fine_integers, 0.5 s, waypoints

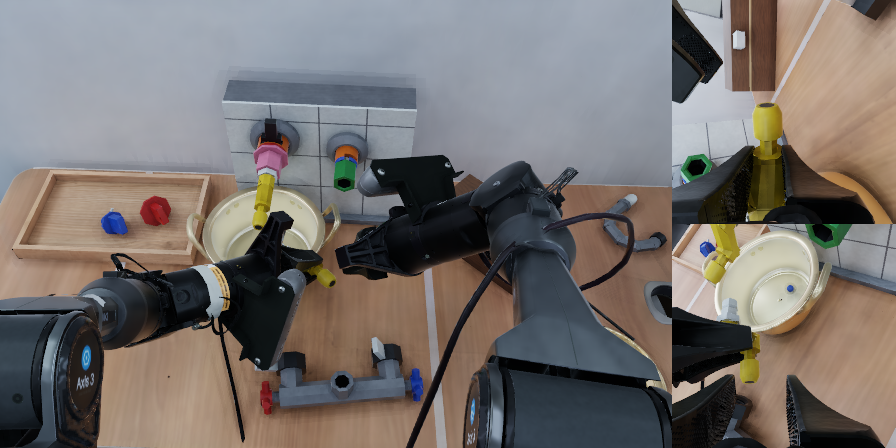R 278 -45 149, 28 59 -75, 52 -76 -40, 35. L 291 20 108, 60 -65 -47, -39 28 -88, 20. Camera -133 -41 702, 64 4 -77, 6 -100 0
27837,-4517,14880,-24512,-5901,-5915,3515,29143,1971,10842,-9958,22281,-13955,1981

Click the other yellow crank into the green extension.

27834,-4509,14876,-24525,-5898,-5912,3594,30710,-116,11484,-9170,22248,-15227,0
